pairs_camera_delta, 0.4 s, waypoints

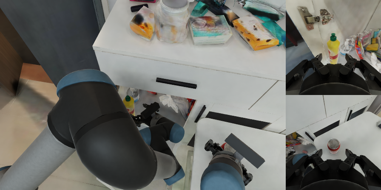R 277 199 593, 46 9 88, 67 62 -41, 85. L -27 82 966, -58 -27 77, 75 -55 37, 85. Camera 1044, 0 -55 -84

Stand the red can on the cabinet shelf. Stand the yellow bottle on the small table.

R: position x=+0 y=+0 z=+0 rotation rx=+0.0 ry=-0.1 rz=-0.1 grip=+1 | L: position x=-17 y=-9 z=+20 rotation rx=+0.0 ry=-0.2 rz=+0.0
